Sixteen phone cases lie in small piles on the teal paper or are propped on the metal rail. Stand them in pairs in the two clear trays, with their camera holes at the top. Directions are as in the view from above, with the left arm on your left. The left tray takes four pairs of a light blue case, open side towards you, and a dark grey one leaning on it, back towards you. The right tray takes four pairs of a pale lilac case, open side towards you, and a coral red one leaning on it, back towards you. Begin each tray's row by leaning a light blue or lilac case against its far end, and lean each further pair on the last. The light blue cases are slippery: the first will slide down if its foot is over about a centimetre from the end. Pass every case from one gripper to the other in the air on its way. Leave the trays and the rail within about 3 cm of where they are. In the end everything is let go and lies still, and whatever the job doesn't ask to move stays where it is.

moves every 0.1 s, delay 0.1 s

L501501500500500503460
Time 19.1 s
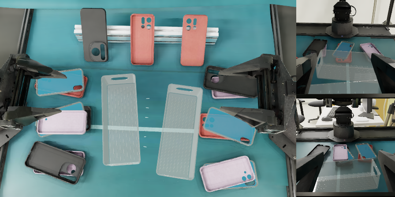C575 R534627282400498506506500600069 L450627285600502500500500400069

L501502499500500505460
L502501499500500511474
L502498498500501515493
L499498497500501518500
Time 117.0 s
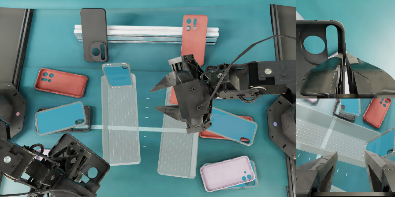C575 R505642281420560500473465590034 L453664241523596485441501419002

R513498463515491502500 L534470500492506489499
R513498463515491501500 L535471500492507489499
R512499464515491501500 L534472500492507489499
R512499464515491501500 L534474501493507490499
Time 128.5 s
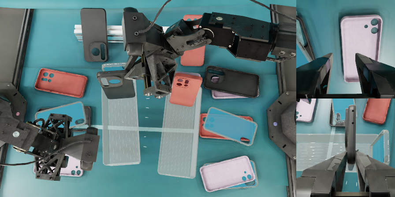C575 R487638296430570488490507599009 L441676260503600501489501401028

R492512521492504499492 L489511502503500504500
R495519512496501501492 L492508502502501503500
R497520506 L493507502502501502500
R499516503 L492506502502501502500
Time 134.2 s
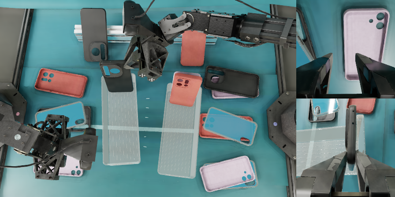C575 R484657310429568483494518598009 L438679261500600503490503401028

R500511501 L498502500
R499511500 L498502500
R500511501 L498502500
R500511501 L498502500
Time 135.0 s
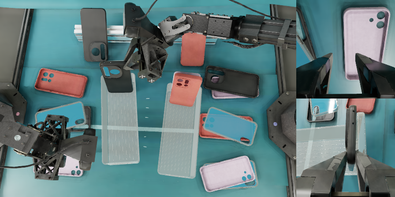C575 R484659310428568483494517598009 L438680261500600504490504401028

hold
R500502499
L499503500
R500502500 L498506500
L498508500
L499509499
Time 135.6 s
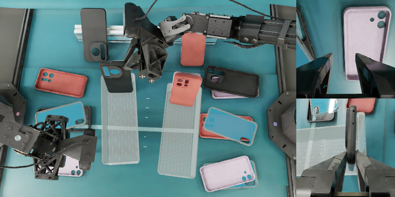C575 R484659310428568483494517598009 L437681261499600504490504401028

L498509499
L498508499
L498508500
L498509500500499501500
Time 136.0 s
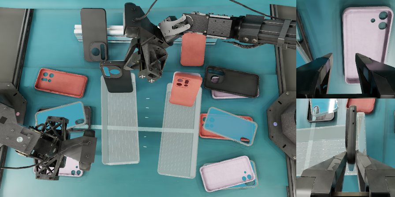C575 R484659310428568483494517598009 L436684261499600504490504401028

L499509500
L498509500
L499508500
L498507500
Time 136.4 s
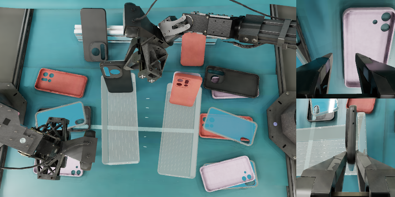C575 R484659310428568483494517598009 L436687261499600504491504400028

L498507499
L498507499
L498509499
L498508499
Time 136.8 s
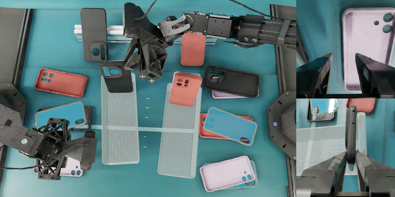C575 R484659310429568483494517598009 L435689261499600504491504400028

L499508500
L499508500
L499508500
L499508500
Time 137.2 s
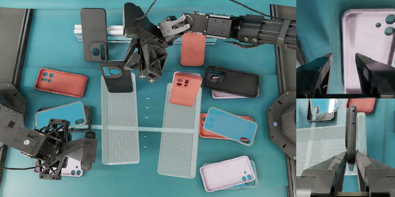C575 R484659310429568483494517598009 L435692261499600504491504400028

L500508500
L500508500
L499507499
L500506500
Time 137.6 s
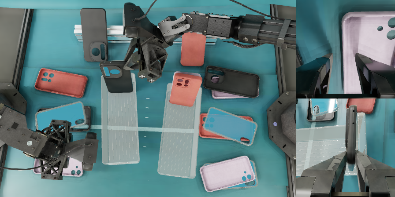C575 R484659310429568483494517598009 L435694261499600504491504400028

L499505500
L499505500
L499504500
L500500500
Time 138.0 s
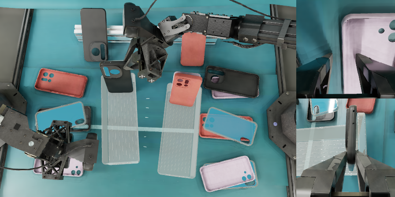C575 R484659310429568483494517598009 L435696260499600504491504400028

hold
L500499500
L501498500
L501497500
L501496500
L502496500
L502496500
L503496499
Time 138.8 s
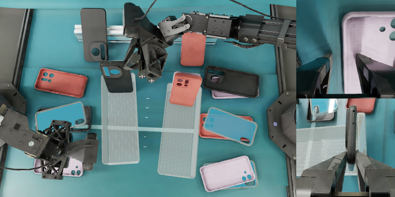C575 R483659310429568483494517598009 L434696261498600504491504400028

L504496499
R500501501500500500514 L504495499499500498472
R500501502500500500506 L504495499499500498472
L504495499499500498485
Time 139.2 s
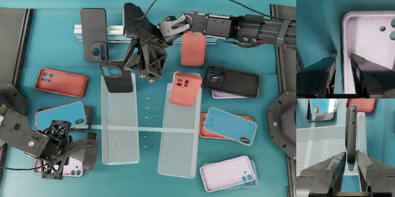C575 R483659310429568483494518598014 L434696261498600504491504400009

R500496502 L504495499
R502494502 L504495499
R503492502 L503495499
R506491502 L503495499
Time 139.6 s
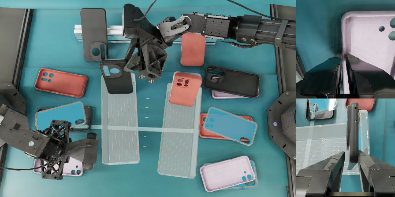C575 R484660310429569483494518598015 L434696261498600504491504400002

R509487502 L504495499
R514480502 L503493499
R518477502 L504489499
R521468496498501500500 L505477499
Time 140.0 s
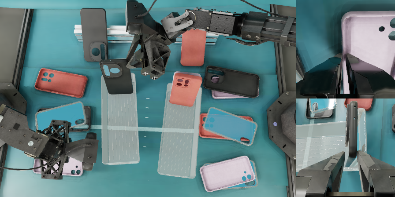C575 R486657311429569483493517598015 L434695261498600504491504400002

R523462489497502498500 L507465498499499497498
R520456472495502495500 L516457498500496493498
R516455460494503492500 L524454498501494490498
R511457456495502493520 L530461498502493488498
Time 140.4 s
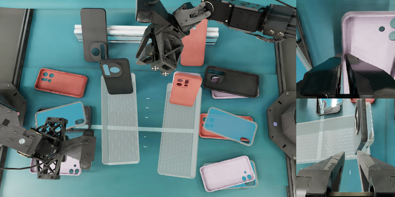C575 R493646307433572482500524597015 L436685261500600505494505400002

R509461457497502495520 L531468497502492487498
R508465463497503495511 L531473497501492487498
R506474475498502497500 L524480497500495490498
R508475474499502497500 L525480497501495490498
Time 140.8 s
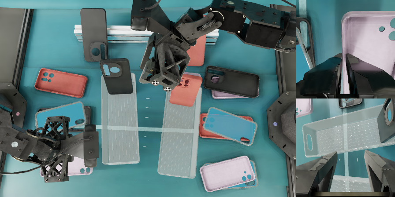C575 R495635294439577480507529595034 L445677261511599509505509401002

R510473471498504496500 L527478498502493489498
R512470464497505495500 L532475497502492487498
R508476473498503498500 L524482498501495491498
R510477474499504498500 L524482498501495491498
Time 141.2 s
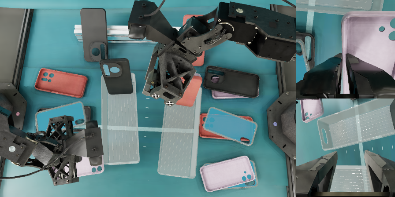C575 R498628284444580481515532594034 L453672260521597513515510402002

R513477472498508497500 L527480498502493489498
R517472464498509497500 L531478498502492488498
R512479472499504498500 L524483498502495491498
R514480474499506499500 L525481498502494490498
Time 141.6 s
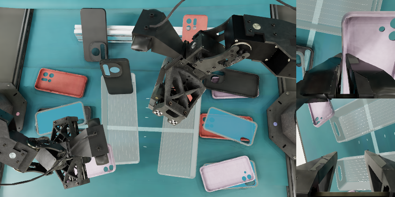C575 R501622275447583484526534590034 L461667260529594517525510404002

R517482474498511499500 L529477498502493488498
R519480470499512500500 L532475498503492487498
R521482467498512501500 L534474499503491487498
R523486469498515502500 L537472498504490486498
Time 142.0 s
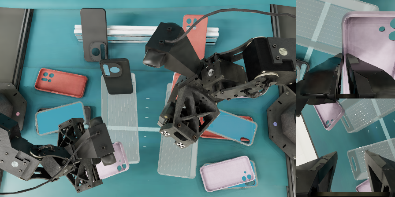C575 R505617265448585489540535585034 L470662260538589523536509407002

R519491477498512502500 L531475499503492487498
R519499479498511503500 L532474498503492487498
R519504482497514504500 L535471499503491486498
R516503484498511504500 L530473500503492487498
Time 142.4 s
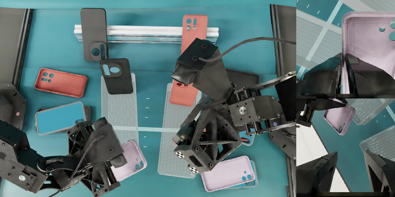C575 R510614257444583496554540574034 L480656260547582532548506412002

R516506483497510505500 L531473500503492487498
R515510487496512506500 L532472500504491486498
R513509488497510506500 L529473500503492487498
R511510490497507506500 L526474499503493489498
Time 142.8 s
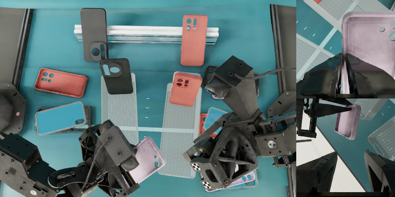C575 R515615251439579500562548561034 L491649259554574540558502419002

R509510493498506505500 L523476499502494490498
R508509494498505505500 L520478500502495491498
R507509495499504504500 L517479500502496492498
R506508496499503503500 L514481500501496493498
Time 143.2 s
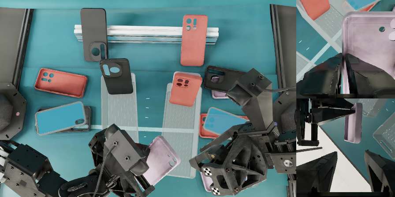C575 R517617249434575502564555553034 L498645259557568546564499423002

R504507497 L511483500501497494498
R503508497500501502500 L510483500501498494498
R504508497500502502500 L509483501501498494498
R504508497500502502500 L510482500501498494498
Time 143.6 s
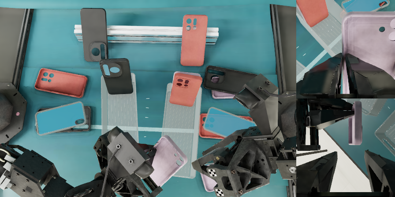C575 R518618248432573503565558549034 L501643259558565549567497426002

R504508497500501502500 L510483501501497494498
R503506498 L507485500501498495498
R502505500 L505486501500499496498
R501504500 L503487501500500497498
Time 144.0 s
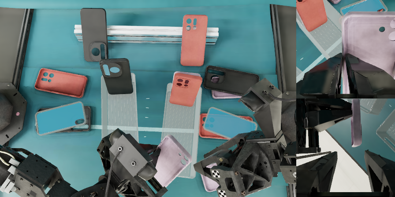C575 R519619248430572503565561546034 L503642259558563551568496427002

R501504500 L503487501
R501503500 L503488501
R501503500 L503487501
R501503500 L503488501
R501503500 L503488501
R501504500 L503488501
R501503500 L502488501
R501503500 L502489501
R501503500 L502488501
R501503500 L502489501
R501503500 L502489501
R501504499 L502489501
R501503500 L502490501
R501503500 L502490501
R501503500 L502489501
R501503500 L502490502
R501503500 L502490501
R501503500 L502491501
R501504500 L502491501
R501503500 L502491501
R501503500 L501490501
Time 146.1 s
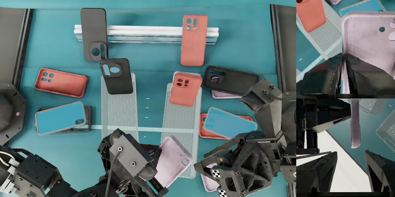C575 R519619248430572503564561546034 L503641259559562551568495427002

R501503500 L501492501
R501503500 L500493502
R501503499 L501494501
R499507498 L501494501
R497511499503500500500 L500495502
R494517499504500500500 L500495502
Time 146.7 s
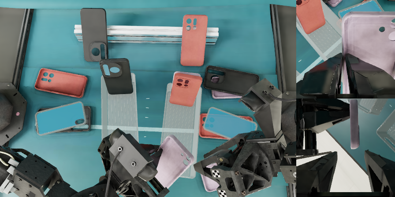C575 R519620248430571503564561546034 L504640259559562551568495427002

R493519499504499499500 L500494502
R493518498504499499500 L500495502
R494515500503499499500 L500495502
R494514501 L500495502
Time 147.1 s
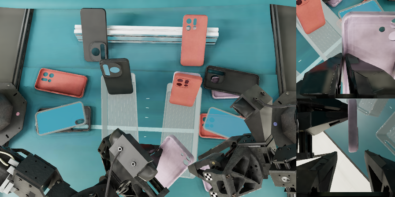C575 R517624247430571504564560548034 L504640259559562551568495427002

R493512501 L500495502
R494512502 L500495502
R494513503 L500495501
R494512502 L500496501
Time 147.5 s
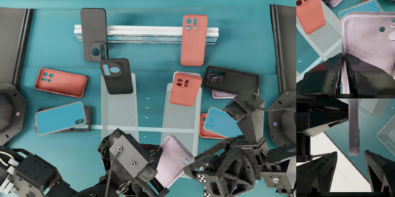C575 R515626246430571504564560548034 L504640259560562551568495427002

R496511502 L500496500
R498508502 L500496501
R499506503 L499496501
R500506503502500499466 L500495501
